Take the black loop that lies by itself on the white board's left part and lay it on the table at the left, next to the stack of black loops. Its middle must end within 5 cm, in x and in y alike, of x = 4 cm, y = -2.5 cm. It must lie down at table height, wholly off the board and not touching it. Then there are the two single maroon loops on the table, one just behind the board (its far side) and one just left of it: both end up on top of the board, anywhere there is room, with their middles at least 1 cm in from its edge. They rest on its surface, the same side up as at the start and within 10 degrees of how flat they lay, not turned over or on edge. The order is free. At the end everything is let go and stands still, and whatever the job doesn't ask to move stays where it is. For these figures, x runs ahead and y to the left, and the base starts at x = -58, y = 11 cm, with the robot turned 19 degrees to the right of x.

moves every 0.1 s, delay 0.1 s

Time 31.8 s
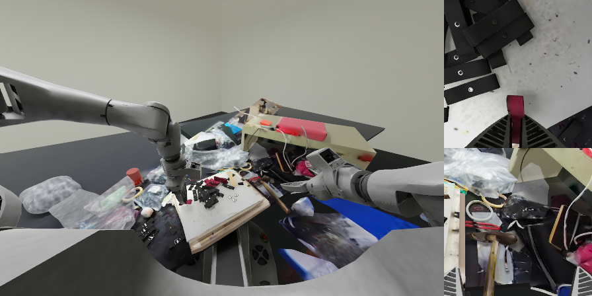C531 R573590345501562578587460530119e627556228 L456626343499600501498501400010e398496305 E500530

L499507497e505495503
L499504499e505492502
L501499504501500499523
L501500501500500499523
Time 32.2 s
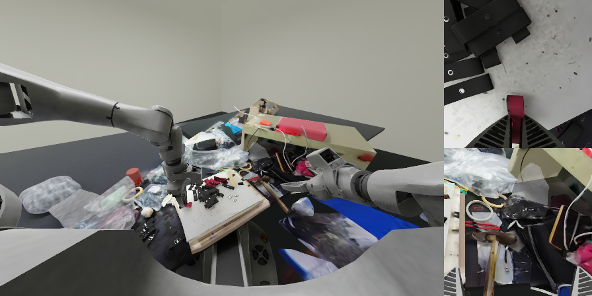C531 R573590345501562578587460530119e627556228 L456629343498600500498500400014e400496307 E500530

L500500500500500500517
Le503496501
hold
hold
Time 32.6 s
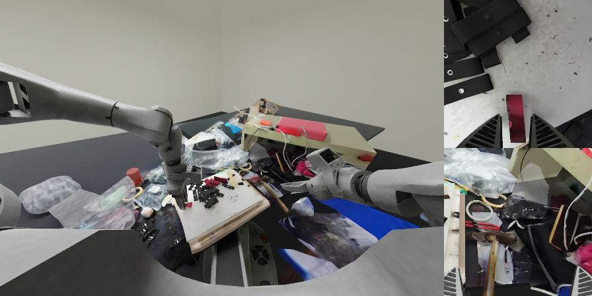C531 R573590345501562578587460530119e627556228 L456629342498600500498500400030e400495306 E500530

hold
hold
L500494501500499500500
L500487502500498500500
L499485508500491500500
